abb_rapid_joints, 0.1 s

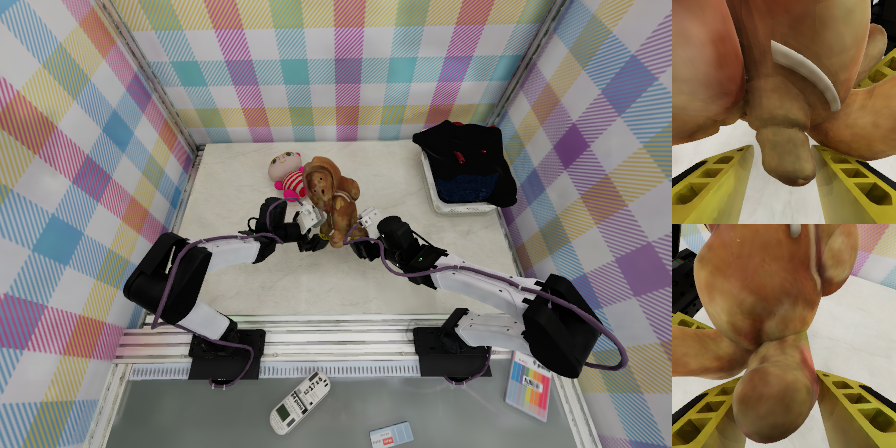R joints 44 70 33 2 5 3, 270 -70 130, 64 49 -59, 61 -79 1, 53. L joints -27 91 36 22 37 22, 302 38 105, 31 -84 -45, -94 -35 0, 55. Camera -108 0 849, 50 1 -87, -1 -100 -1
T_ROB_R: MoveAbsJ [44.1,70.4,32.7,2.2,4.9,2.8], vmax, fine, tool0;
T_ROB_R: g_MoveTo 52.9;
T_ROB_L: MoveAbsJ [-26.6,91.3,36.4,21.7,37.0,22.0], vmax, fine, tool0;
T_ROB_L: g_MoveTo 54.9;

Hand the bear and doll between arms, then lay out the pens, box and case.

T_ROB_R: g_MoveTo 12.8;
T_ROB_L: MoveAbsJ [-26.9,91.4,36.1,23.7,37.9,20.9], vmax, fine, tool0;
T_ROB_L: g_MoveTo 53.7;
